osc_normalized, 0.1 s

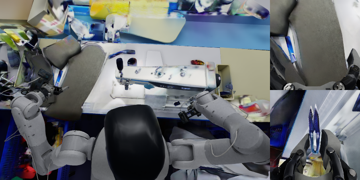R 254 -375 53, 1 -3 -100, 87 49 0, 20. L 353 439 186, 76 -32 -57, -40 -92 -1, 126. Camera 30 -8 1149, 30 1 -96, 6 -100 1

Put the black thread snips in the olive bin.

[-0.014, -0.113, 0.081, -0.005, -0.002, 0.025, 1.00, 0.000, 0.000, 0.000, 0.000, 0.000, 0.000, -1.00]
